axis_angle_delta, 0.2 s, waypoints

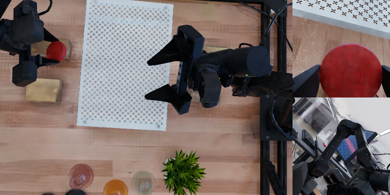R 70 -54 288, -28 93 25, 70 2 71, 79. L 148 168 150, -6 -71 -70, -98 -11 19, 51. Camera -4 1 846, 7 -8 -99, 3 -100 8

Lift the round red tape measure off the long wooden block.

right rotation: 0.76 -0.54 0.36 0.1; gripper: 8.0
left position: -2.9 -3.6 4.0; rotation: -0.85 0.38 0.36 19.4; gripper: 3.8
